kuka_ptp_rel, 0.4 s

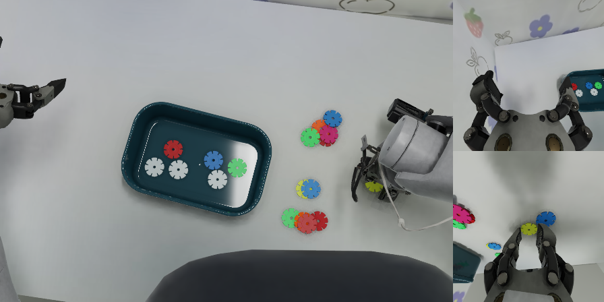R joints 20 -59 -62 -99 90 34 0, 343 -233 12, 0 0 -100, -43 -90 0, 30. L joints 83 -84 -117 -118 61 -35 -69, 458 347 219, 79 -21 -57, -27 -96 -2, 121. Camera 187 30 1020, 19 1 -98, 5 -100 0

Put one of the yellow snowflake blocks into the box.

R: PTP_REL {A1 1.93, A2 0.61, A3 -0.04, A4 -1.60, A5 0.37, A6 0.89, A7 0.18}
R: GRIP(21.3)
